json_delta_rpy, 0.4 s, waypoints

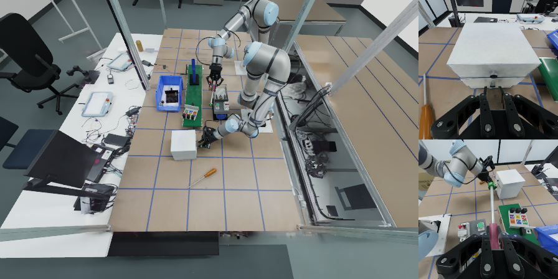R 397 283 265, 9 62 -78, 99 -14 0, 20. L 487 658 93, 64 4 -76, 6 -100 0, 31. Camera 461 1142 1032, -4 -49 -87, -100 0 5

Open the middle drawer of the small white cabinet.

{"right": {"position": {"x": 0.1, "y": 0.0, "z": 0.0}, "grip": 0.00}, "left": {"position": {"x": 6.7, "y": 0.9, "z": -5.0}, "rotation": {"roll": 0.0, "pitch": 0.1, "yaw": 0.1}}}
